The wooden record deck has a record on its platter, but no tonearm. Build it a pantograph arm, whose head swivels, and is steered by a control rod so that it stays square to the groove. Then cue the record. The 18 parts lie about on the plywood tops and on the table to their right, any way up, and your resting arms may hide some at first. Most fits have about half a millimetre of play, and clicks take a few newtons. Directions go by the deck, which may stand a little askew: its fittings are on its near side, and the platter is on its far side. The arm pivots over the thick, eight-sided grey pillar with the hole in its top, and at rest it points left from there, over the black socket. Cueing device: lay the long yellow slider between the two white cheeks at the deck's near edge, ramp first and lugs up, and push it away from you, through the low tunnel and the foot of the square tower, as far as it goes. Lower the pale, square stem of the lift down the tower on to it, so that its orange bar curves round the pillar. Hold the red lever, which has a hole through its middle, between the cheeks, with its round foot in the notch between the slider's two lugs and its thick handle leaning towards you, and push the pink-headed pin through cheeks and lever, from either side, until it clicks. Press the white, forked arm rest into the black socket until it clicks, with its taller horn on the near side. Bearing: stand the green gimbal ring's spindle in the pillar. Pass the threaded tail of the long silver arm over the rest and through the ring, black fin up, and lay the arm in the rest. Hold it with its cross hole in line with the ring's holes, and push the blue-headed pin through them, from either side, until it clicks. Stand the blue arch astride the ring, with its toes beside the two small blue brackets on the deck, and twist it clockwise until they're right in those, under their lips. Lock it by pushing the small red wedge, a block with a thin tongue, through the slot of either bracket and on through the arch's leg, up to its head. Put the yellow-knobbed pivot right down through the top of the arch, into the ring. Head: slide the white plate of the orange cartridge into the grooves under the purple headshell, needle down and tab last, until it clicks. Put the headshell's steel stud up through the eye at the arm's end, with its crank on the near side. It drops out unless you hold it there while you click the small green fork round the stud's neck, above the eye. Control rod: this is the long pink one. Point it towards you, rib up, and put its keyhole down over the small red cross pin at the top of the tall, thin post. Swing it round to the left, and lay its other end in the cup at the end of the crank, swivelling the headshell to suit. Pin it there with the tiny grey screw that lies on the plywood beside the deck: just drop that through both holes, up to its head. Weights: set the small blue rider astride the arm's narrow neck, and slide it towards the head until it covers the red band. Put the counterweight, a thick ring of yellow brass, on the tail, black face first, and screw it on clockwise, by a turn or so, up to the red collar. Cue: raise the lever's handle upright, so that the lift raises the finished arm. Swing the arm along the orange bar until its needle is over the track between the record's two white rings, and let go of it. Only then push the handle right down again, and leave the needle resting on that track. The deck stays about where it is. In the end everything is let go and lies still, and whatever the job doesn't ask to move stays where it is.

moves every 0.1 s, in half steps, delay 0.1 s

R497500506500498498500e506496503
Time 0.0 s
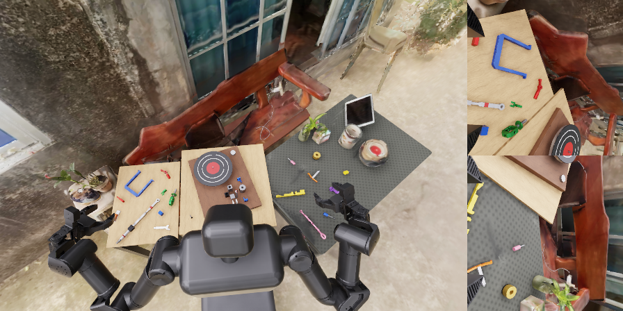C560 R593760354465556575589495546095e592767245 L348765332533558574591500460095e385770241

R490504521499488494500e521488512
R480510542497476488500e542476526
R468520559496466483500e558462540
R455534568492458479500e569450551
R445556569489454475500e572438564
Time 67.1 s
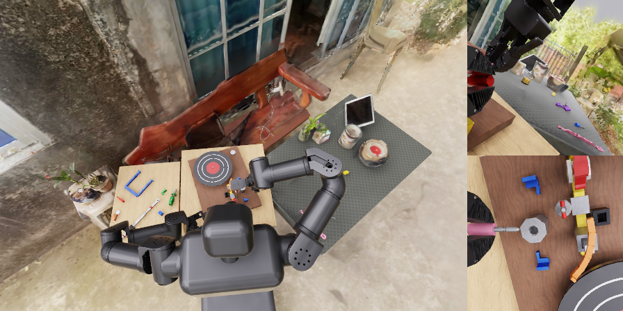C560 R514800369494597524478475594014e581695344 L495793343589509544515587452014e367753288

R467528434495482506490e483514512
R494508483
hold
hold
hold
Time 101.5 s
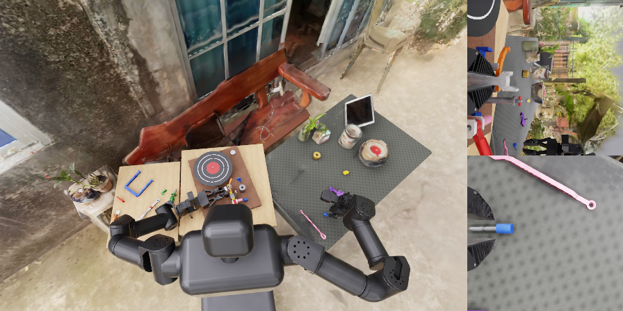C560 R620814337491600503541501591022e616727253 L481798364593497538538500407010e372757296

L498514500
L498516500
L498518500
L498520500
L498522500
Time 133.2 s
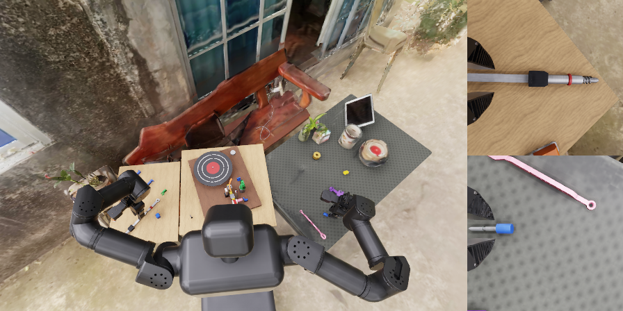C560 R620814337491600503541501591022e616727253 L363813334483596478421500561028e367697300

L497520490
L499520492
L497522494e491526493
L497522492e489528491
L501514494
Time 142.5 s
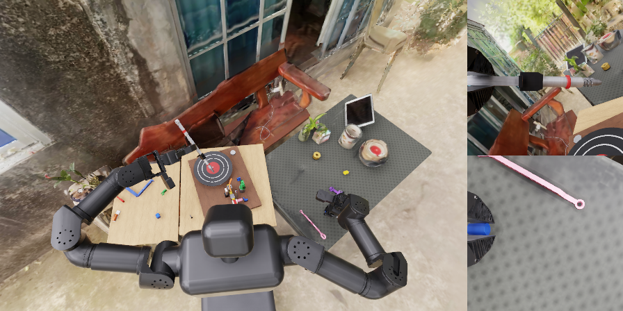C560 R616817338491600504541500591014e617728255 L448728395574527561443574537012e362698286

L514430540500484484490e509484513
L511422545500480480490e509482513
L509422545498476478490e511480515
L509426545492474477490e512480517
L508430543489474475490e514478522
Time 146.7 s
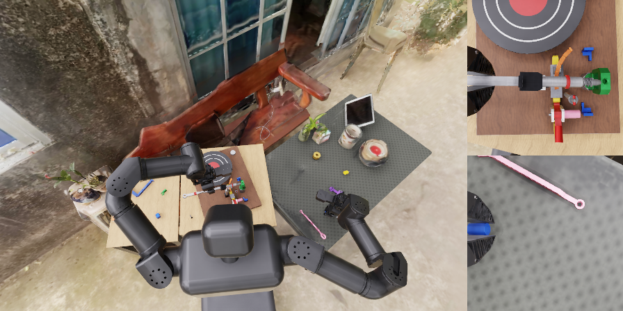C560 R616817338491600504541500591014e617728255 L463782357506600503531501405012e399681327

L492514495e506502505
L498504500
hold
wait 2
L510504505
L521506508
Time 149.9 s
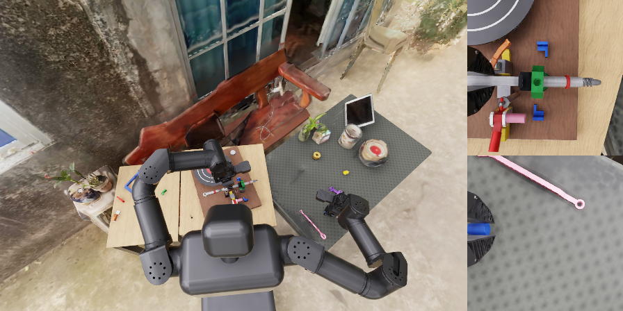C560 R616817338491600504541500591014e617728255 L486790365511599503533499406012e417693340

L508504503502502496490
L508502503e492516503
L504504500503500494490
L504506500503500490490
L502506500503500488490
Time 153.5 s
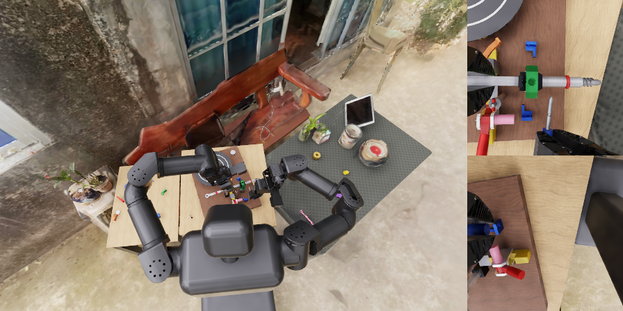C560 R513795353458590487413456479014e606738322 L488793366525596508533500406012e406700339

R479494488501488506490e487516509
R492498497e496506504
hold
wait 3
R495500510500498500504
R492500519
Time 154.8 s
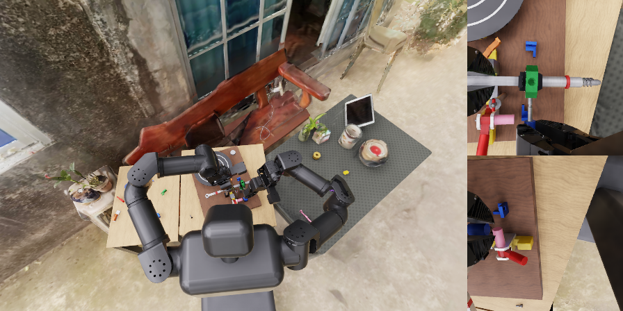C560 R508794356455588485417453471014e600742328 L488793366525596509533500406012e406700339

R497500514
R497500512
R497500512
R497500510
R497500508
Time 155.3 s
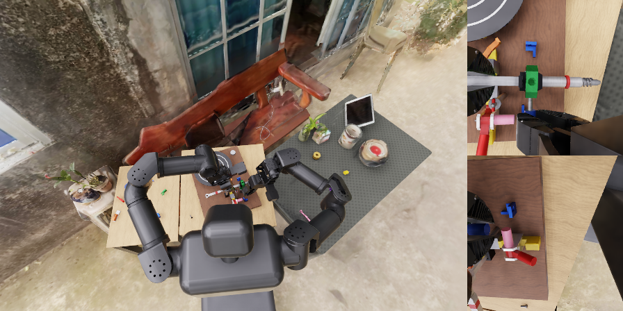C560 R506794359455588485417453471014e597743330 L488793366526596509533500406012e406700339

R497500508
R497500508
R497500508
R497500506
R499500506
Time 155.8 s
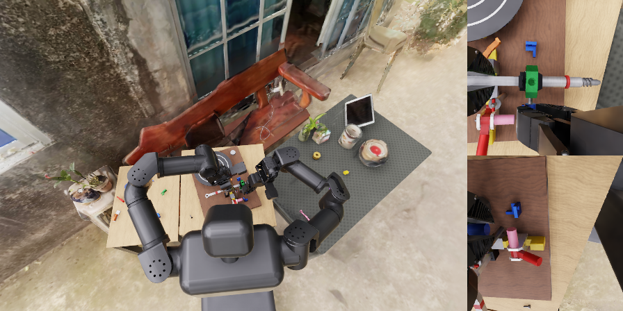C560 R506794361455588485417453471014e596743331 L488793366525596509533500406012e406700339

R499500506
R497500506
R497500506
R499500506
R499500506
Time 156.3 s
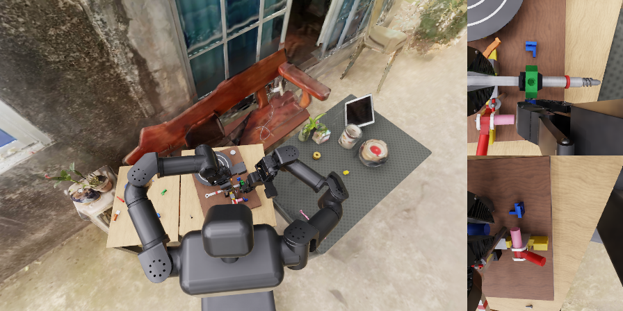C560 R505794362455588484417453471014e595743332 L488793366525596509533500406012e406700339

R497500506
R497500506
R499500506
R500500504
R500500504
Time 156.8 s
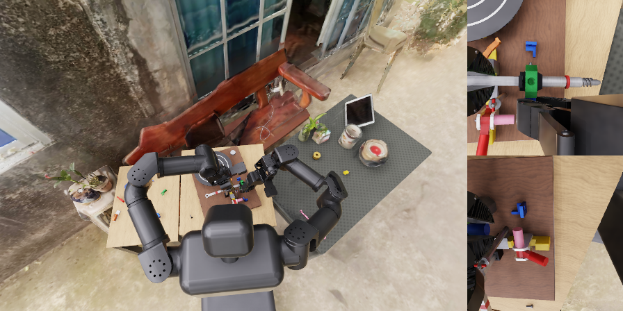C560 R505794363455588484417452471014e594743333 L488793366525596509533500406012e406700339

R500500504
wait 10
R500500504502502498514 L500500500500500500515
R500500504502502498509 L500500500500500500515
R500500502500500500506 L500498500500500500513
L502496500500500500506
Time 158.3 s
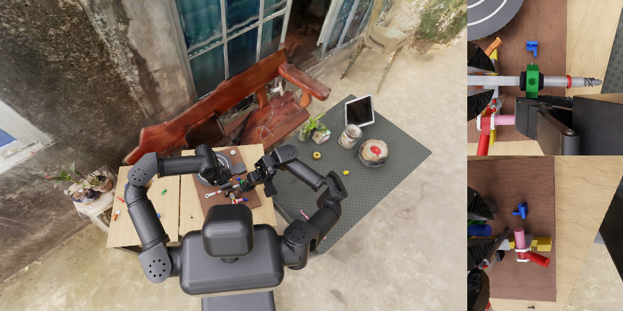C560 R505794363456588485417453471022e594743333 L488793366525596509533500406023e406700339

L502496498
L504496498
L504496498
L504496498
L502488498
L500480498
L500476500
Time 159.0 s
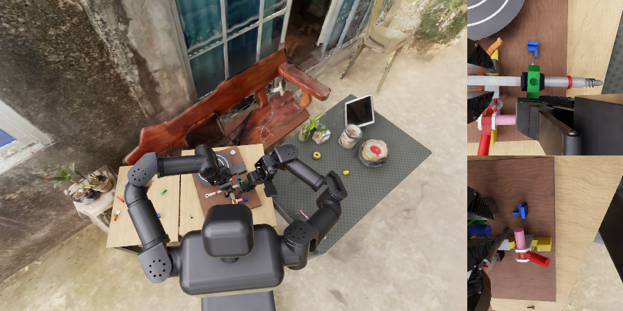C560 R505794364456588485417453471022e594743333 L488792365525597508533499406026e406699339

L500476502
L500478504
L500480504
L500482504
L500482504
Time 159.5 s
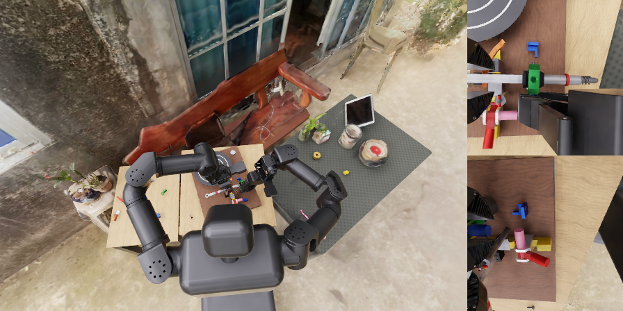C560 R505794364456588485417453471022e594743333 L488789365525597508533499406026e406697338

L500482502
L500484504
L500486504
L500488504
L500486504
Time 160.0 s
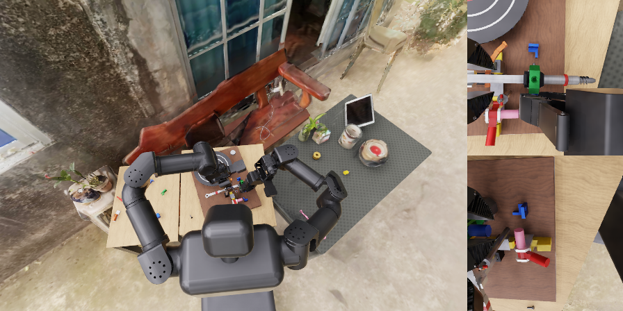C560 R505794364456588485417453471022e594743333 L487786365525597508533499406026e406696337

L500488502
L500488502
L500488504
L500488504
L500488504
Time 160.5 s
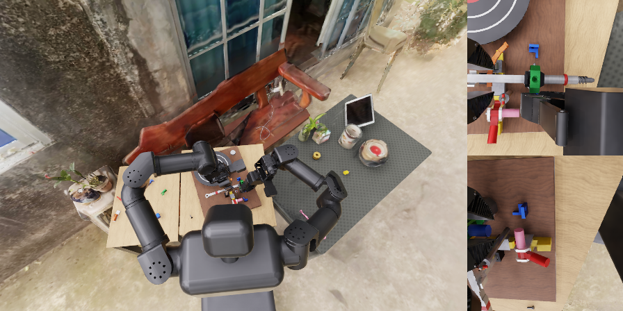C560 R505794364456588485417453471022e594743333 L487785365525597508533499406026e405695337

L500488504
L500488502
L500488502
L500488504
L502490504
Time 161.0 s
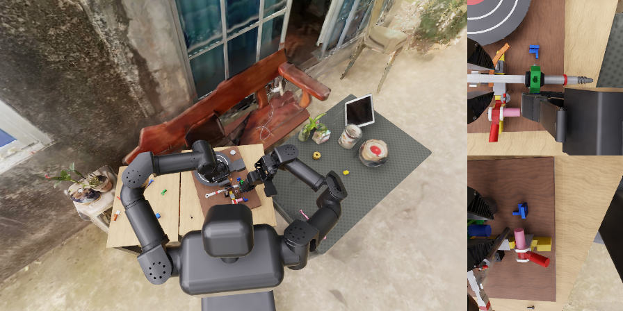C560 R505794364456588484417453471022e595743333 L487783365525597508533499406026e405694336

L502492504
L502492504
L502494504
L502494504
L500494502
L500494502
L502494502
L502494504
L502494504
L502494504
L500494504
L500494504
L502496504
R503500486e511500491 L502496504
R514500457e531496471 L502494504
R523502432e547494455 L502494504
R520504438e540494460 L500496504
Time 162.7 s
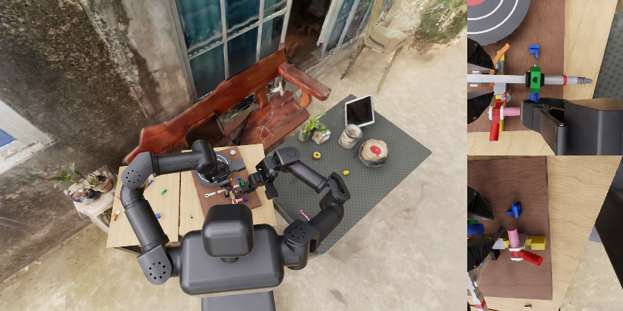C560 R507794359455588485417453472022e597742330 L487783365525597507533499406026e405694336

R510502465e518498480 L500496504
R503502488 L502494504
R500502496 L502494504
R500502496 L502496504
R500502496 L502496504
R500502496 L500494504
R502502496 L500494504
R502502496 L502496504
L502496504
L502494504
L502494504
L502496504
L502496504
L502494504
L506494501500500496500e494504499
L523488492497496486500e478520498
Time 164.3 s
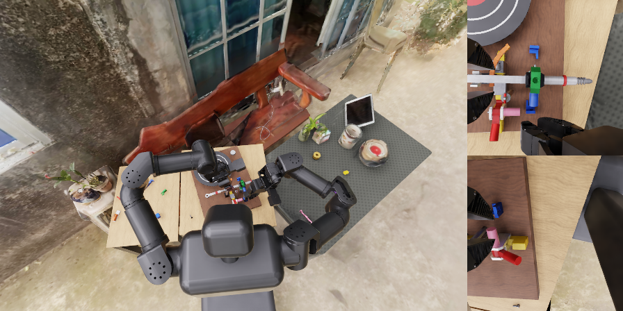C560 R509794353455588485417453471022e602742326 L487782365526596508533499406026e403696336

L542480484495488471500e456546496
L552468481492480457500e435570487
L546454487491472451500e420586476
L526442499489462449500e412596459
L499436514487452450500e408600440
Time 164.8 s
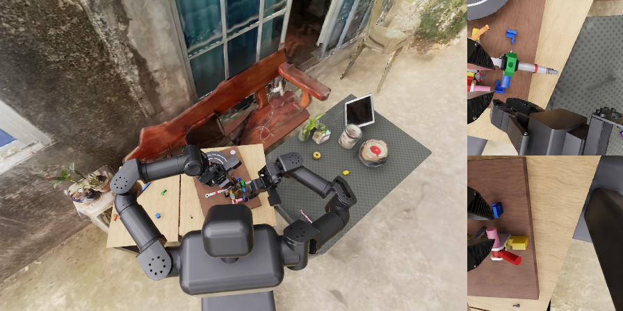C560 R509794353455588485417453471022e602742326 L496774362552585510546482413026e391708332

L459440530486442456500e408594420
L424452538488436465500e411582402
L396472538487436474500e421564391
L377490528483438486500e433544389
L372504517483442494500e445524394
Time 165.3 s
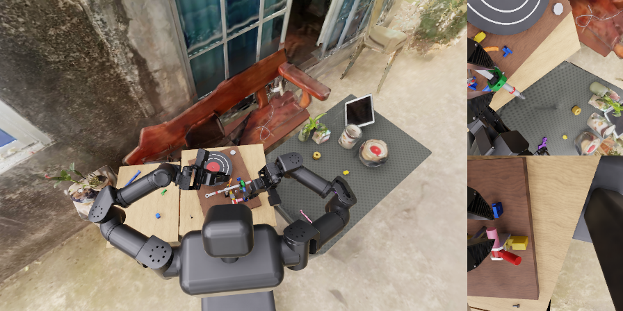C560 R509794353455588485417453471022e602742326 L480763370565568534574455451026e370728311

L377512503484448500500e456508401
L394516493487458507500e468496418
L423514490489470507500e480490442
L455508491493484505500e489492467
L480502496498494502500e495496485
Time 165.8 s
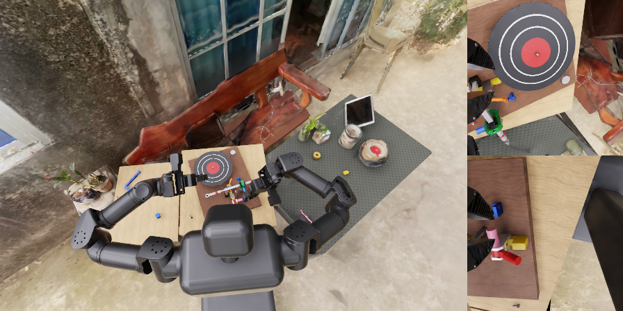C560 R509794353455588485417453471022e602742326 L454766370547575547587453487026e361729291

L494498499
hold
hold
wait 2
L497496508500496500500e500502502
L492490523500490496500e502506504
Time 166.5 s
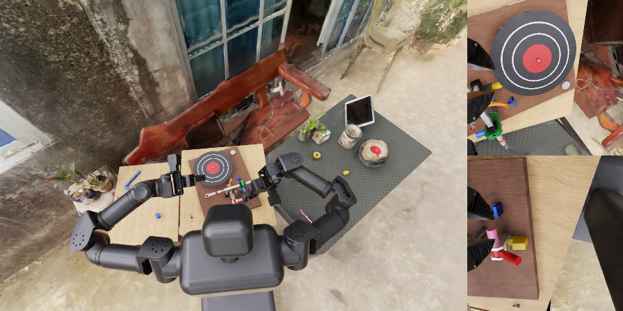C560 R509794353455588485417453471022e602742326 L452766370546575547588453489026e360729289

L481484546501478492500e504512504
L463478569499466486500e504516504
L447476581496458481500e505522507
L426478591492448477500e507528507
L408484593491440473500e508532505
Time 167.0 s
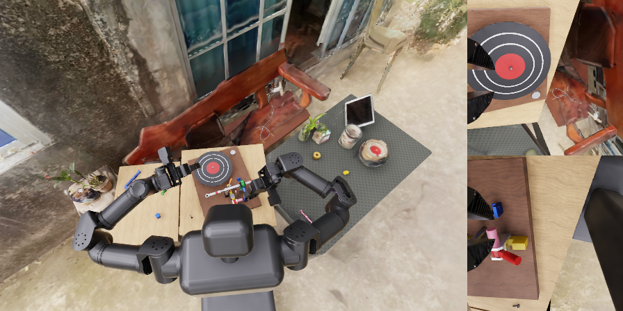C560 R509794353455588485417453471022e602742326 L444761385540571558581443513026e361733290

L386496589485434470500e510536501
L365510577479430468500e510540499
L347528561476424463500e511544495
L335550537472422461500e511546487
L332572509468420459500e512546483
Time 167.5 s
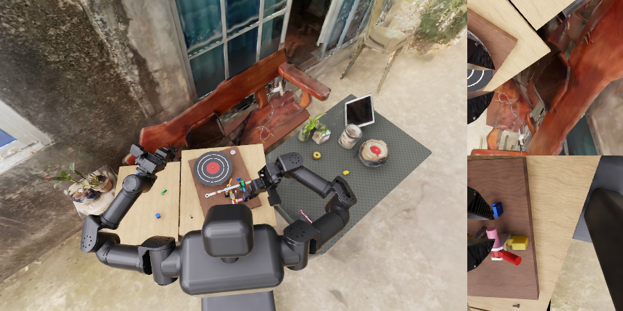C560 R509794353455588485417453471022e602742326 L407765405519574565530433568026e364744289

L335588479464420456500e512546477
L346602452462424454500e513544473
L362608432461426454500e513542471
L380608413462430454500e513538469
L403602406466436456500e511534467
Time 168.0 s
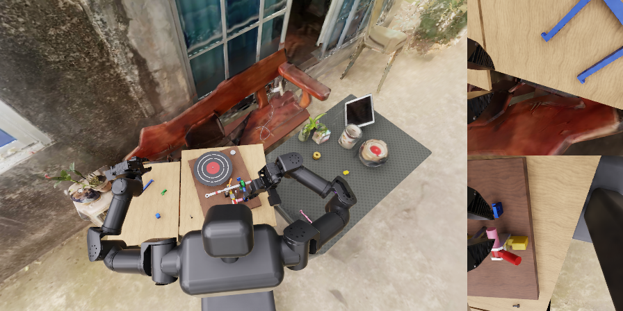C560 R509794353455588485417453471022e602742326 L372786395512586549461459582026e367753284

L424594402468442461500e511528469
L443580408471450465500e509522473
L460562421477460471500e508516477
L472544441484470480500e506512483
L486526464491482487500e503508488
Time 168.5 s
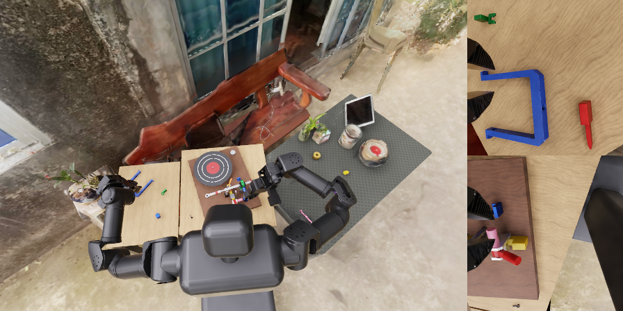C560 R509794353455588485417453471022e602742326 L356806373521592534421495561026e369759277

L495510485497492494500e502504496
L500502496
hold
hold
hold
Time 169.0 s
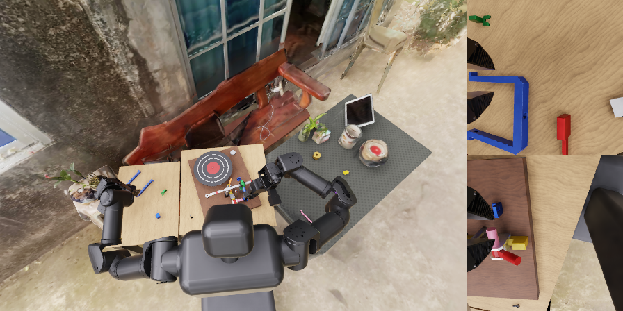C560 R509794353455588485417453471022e602742326 L355808370523592533417500556026e369760276

L500512498
L498524496
L499526494
L498526498
L500528502
L502524500
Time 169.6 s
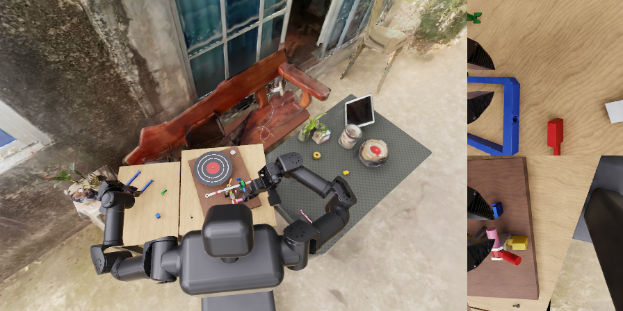C560 R509794353455588485417453471022e602742326 L355814370523591534417500556026e371762275

L504520502
L503520506
L505522507
L503510506
L502506504
